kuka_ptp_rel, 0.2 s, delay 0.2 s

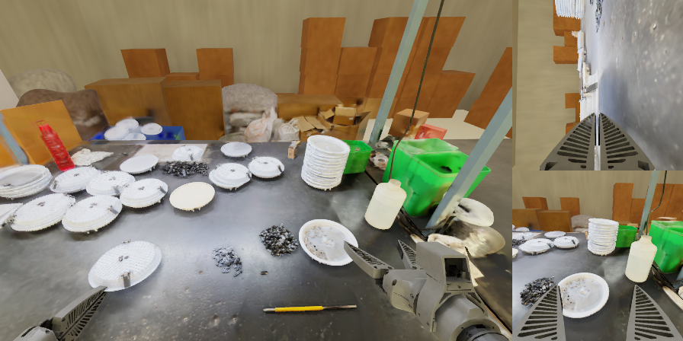R joints -143 4 9 -166 5 -26 7, 208 -259 158, 92 1 -39, 1 -100 0, 119. L joints 153 50 -21 -109 44 -3 42, 159 426 44, 96 -14 -22, -22 3 -97, 4. Base. Camera -119 25 586, 84 0 -54, 0 -100 -1

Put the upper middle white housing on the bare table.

L: PTP_REL {A1 0.52, A2 0.16, A3 -0.47, A4 -0.85, A5 -0.57, A6 0.48, A7 -2.16}
L: GRIP(0.0)
